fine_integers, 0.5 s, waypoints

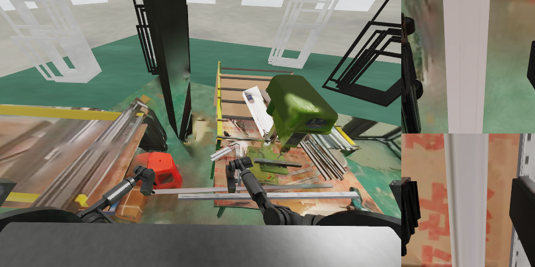R 466 -219 88, 0 -11 -99, -100 0 0, 43. L 463 353 23, 0 -10 -100, 100 2 -1, 55. Base. Camera 61 1 1094, 68 0 -73, 1 -100 1
46619,-21879,8834,21695,-21616,1165,4300,46324,35296,2310,21550,21935,-1118,5537,0,0,0

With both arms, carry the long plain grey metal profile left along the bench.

46682,-21656,12732,21735,-21590,1170,6028,46335,35323,6150,21464,21848,-1119,5972,-21,0,1
